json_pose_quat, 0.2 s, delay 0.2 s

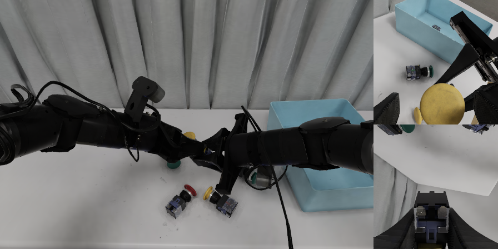R 353 -39 181, 39 76 -52, -92 32 -23, 26. L 357 -6 217, 34 -79 -51, -80 -52 28, 69. Camera -2 -7 569, 75 0 -66, -1 -100 -1
{"right": {"position": [0.353, -0.039, 0.181], "rotation": [0.448, -0.551, 0.676, 0.195], "gripper": 0.026}, "left": {"position": [0.357, -0.006, 0.217], "rotation": [0.338, 0.794, -0.352, 0.361], "gripper": 0.069}}

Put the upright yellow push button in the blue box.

{"right": {"position": [0.362, -0.072, 0.181], "rotation": [0.452, -0.551, 0.682, 0.163], "gripper": 0.014}, "left": {"position": [0.335, 0.040, 0.246], "rotation": [0.343, 0.796, -0.349, 0.357], "gripper": 0.070}}
